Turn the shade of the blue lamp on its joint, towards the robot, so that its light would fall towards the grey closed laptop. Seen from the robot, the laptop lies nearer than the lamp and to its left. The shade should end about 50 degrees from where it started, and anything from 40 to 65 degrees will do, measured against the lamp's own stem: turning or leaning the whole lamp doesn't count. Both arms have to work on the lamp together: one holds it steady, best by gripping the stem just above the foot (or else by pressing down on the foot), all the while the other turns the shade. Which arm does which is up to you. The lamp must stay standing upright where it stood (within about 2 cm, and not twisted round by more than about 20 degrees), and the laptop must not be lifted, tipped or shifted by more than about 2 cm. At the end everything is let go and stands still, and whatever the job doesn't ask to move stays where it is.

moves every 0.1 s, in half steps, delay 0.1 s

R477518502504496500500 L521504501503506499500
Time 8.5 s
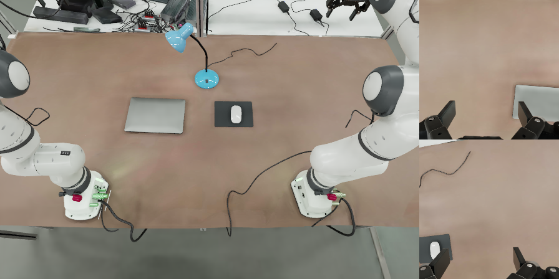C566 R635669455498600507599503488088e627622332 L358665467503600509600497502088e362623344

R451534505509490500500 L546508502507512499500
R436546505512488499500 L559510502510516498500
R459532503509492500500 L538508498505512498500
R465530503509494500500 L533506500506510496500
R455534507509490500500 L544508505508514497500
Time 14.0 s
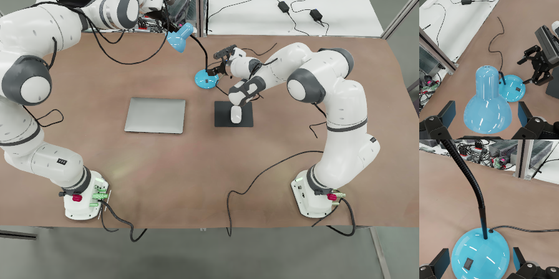C566 R514759474457567560584505554088e589650368 L469691476550579535543513411088e377626351

R494508508 L510506503
R497504505 L505502503
L504498502
R499496502
hold
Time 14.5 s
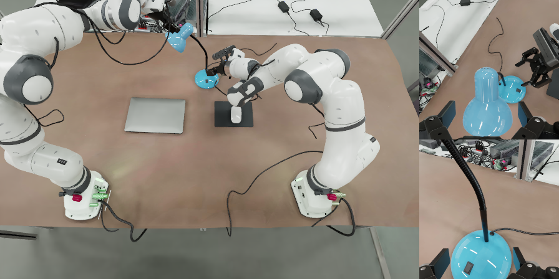C566 R512760475456566561584505555088e588652369 L470691476550579535542513410088e377626352

hold
hold
hold
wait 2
R488518521500500500478 L515522514
R475534539500500500478 L531544528
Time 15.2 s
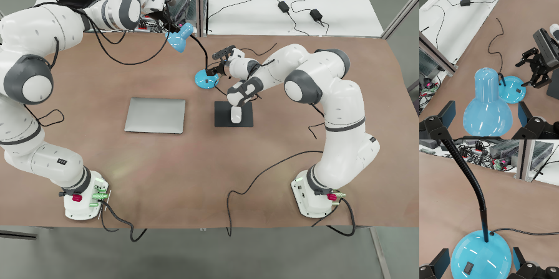C566 R512760475456566561584505555087e587653370 L471692476550579535542513410088e378627353

R472538544500500500482 L534548532
R476532537500500500465 L529540527
R480524528500500500474 L521528517
R480526528499500502475 L521530517503498499500
R484526524499500502485 L518528518
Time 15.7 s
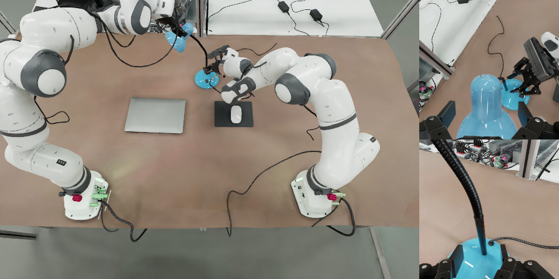C566 R506769484457566561584504554050e584663375 L478703482551579535542513410088e382632361

R490514517500500500494 L510516511
R489508513 L507510508
R491510509 L507512508
R492512512 L508516506
R495510511 L507512508
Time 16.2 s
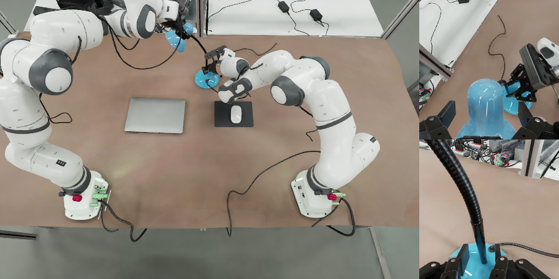C566 R504773488457566561584504555039e582669378 L481708485551578536542514411088e384635365

R495508511 L505508507
R495510511 L505508507
R495508511 L506510505
R497504505 L505506504
hold
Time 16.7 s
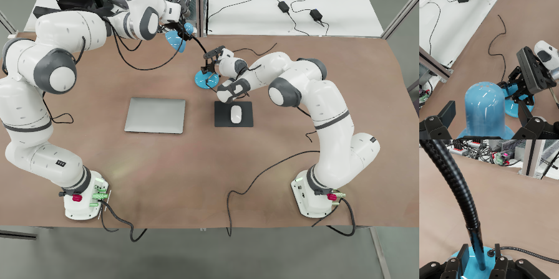C566 R502775490457566561584504554039e581672379 L483710486551578536542514411088e385637367

hold
hold
hold
R500500500499500502461 L498500499500498500460
R500500500499500502461 L498500499500498500460
R500500500500500500465 L498500499500500500460
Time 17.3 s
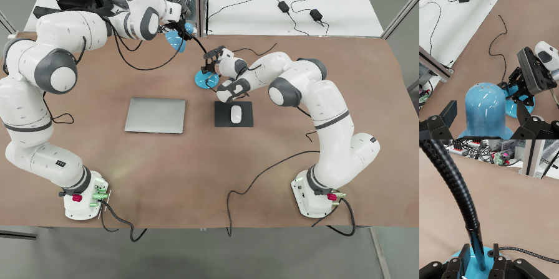C566 R502775490457566561584505554031e582672379 L483710486550578536543514411080e385637367

R500500500500500500474 L498500499500500500460
R500500500500500500484 L498500499500500500460
R500500500500500500488 L498500499500500500460
R500500500500500500488 L498500499500500500460
R500500500500500500488 L498500499500500500460
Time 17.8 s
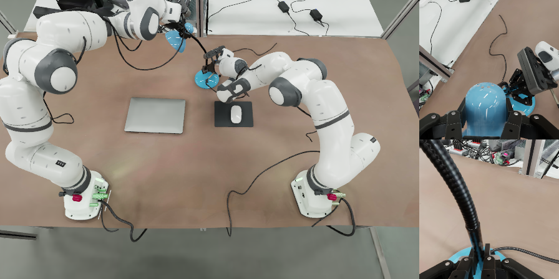C566 R502775490457566561584505554012e582672379 L483710486550578537543514411053e386637367

L498500499500500500460
L498500499
L498500499
L500500500
hold
R502502501 L501500498500486500490
R502504501 L501500498500470500490
R502504501 L503500495502464501490
L502500496500464500490
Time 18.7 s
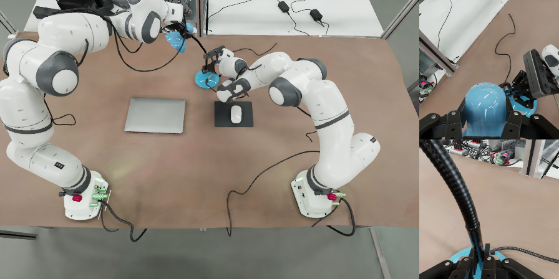C566 R502775490457566561584505554012e582672379 L483710486544578544557514419053e388636364

L501500498500464500490
L503500499499464502490
L503500499501464503490
L503500499501464503490
L504500500501464503490
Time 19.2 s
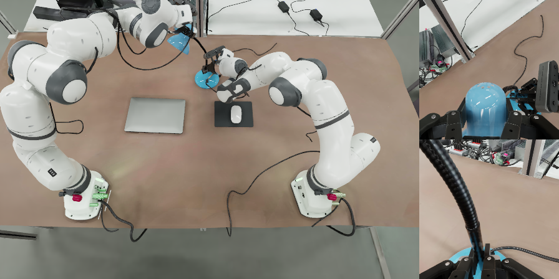C566 R502775490457566561584505554012e582672379 L482710485529578555578513439053e394636359

L504500500501464503490
L506500501501464503490
L506500501502466501490
L506500501502466501490
L506500501502466501490
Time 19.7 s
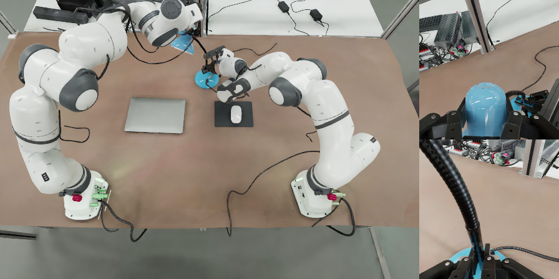C566 R502775490457566561584505554012e582672379 L482710485510579561594513468053e401638356

L508500502501480503490
L508500502
L504500502
R498504499
R498504499
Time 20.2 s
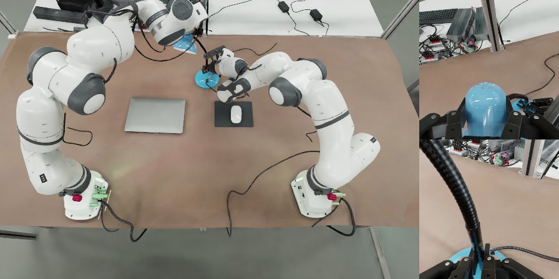C566 R502775490457566561584505554012e582672379 L483710485502578562597514479053e405640356

R501504498
R499504497
R499504497
R501504498
hold
R499504497
R499504497501500498524 L503502499500500500522
R499504497501500498524 L503502499500500500522
R499504497500500500523 L503502499500500500522
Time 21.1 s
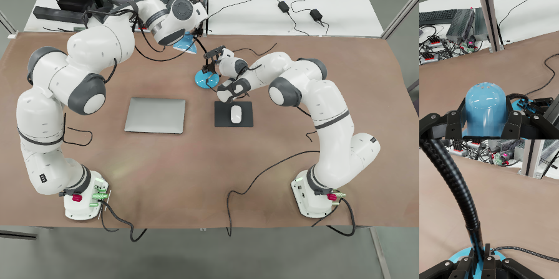C566 R503775490457566561584505554017e582672379 L483710485502578562597515479056e405640356

R497494501502500501513 L500498500501498498515
R497492501 L497496501501498498507
R496494500
R496494500
R497494501
R497494501
R497494501
R497496501
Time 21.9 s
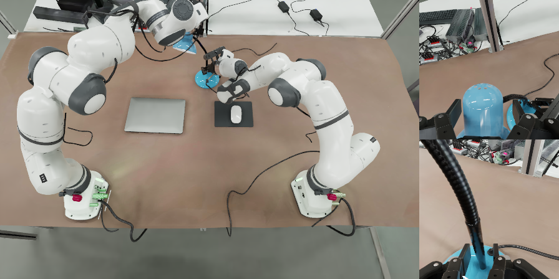C566 R502776490457566561584504554035e581673379 L483710485502578562597514479075e405640356

R500496500
R513490482500500500540 L498478481500500500513
R525484466500500500540 L498454462500500500513
R524484465500500500540 L498456463499500502510
R521486470500500500540 L495464469
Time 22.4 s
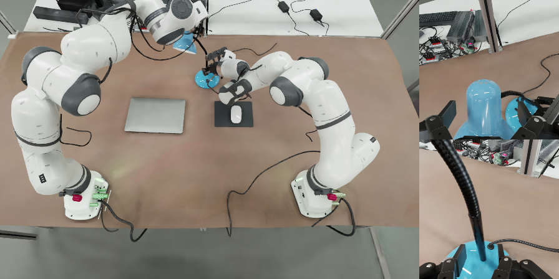C566 R505774486457566562584504554052e582669377 L483704481502578562597514479087e403637353

R517488473500500500532 L499472475
R522488468500500500522 L498462468
R514490480500498500513 L495474478
R510494485 L497486488
R509494486 L501490489
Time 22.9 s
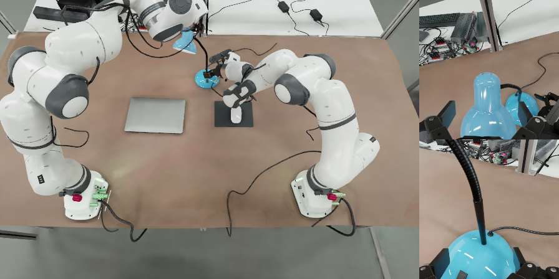C566 R509771480457566562584504554088e584662375 L483696474502578562597515479088e399633349

R509492482 L501480485
R508492484 L497482483
R506496487 L499490488
R505496489 L501492489
R505494489 L498490490
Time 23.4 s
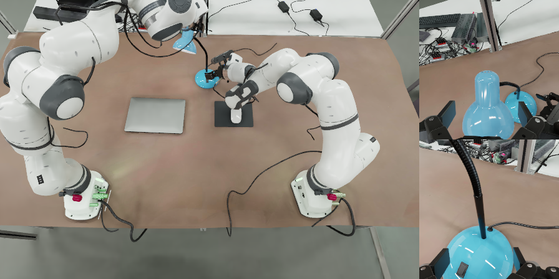C566 R512770478456566561584504555088e585660374 L483693471502578562597515479088e397631347

R505494489 L499488488
R505496489 L498490490
R503498495 L500496496
hold
hold
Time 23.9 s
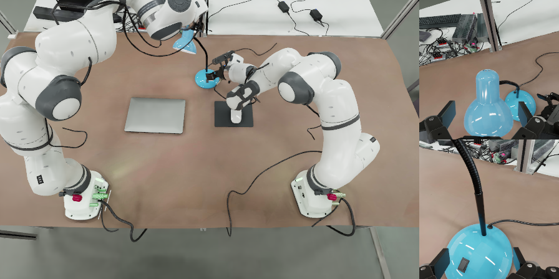C566 R513769476456566561584504555088e585658373 L483690470502578562597515479088e396630346

hold
hold
hold
hold
hold
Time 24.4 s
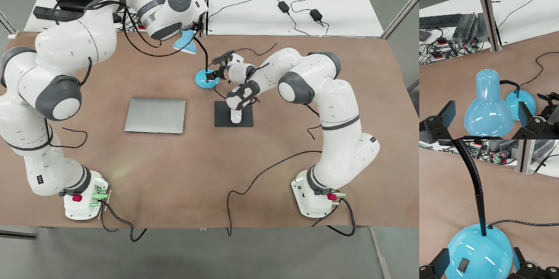C566 R513769476456566561584504555088e585658373 L483690470502578562597515479088e396630346

hold
hold
hold
hold
hold
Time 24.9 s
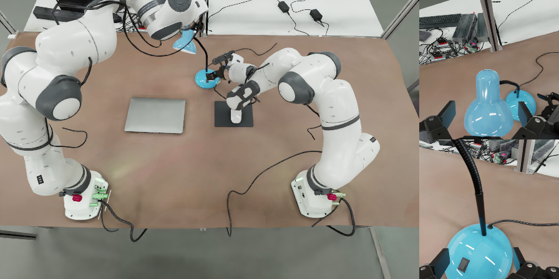C566 R513769476456566561584504555088e585658373 L483690470502578562597515479088e396630346

done
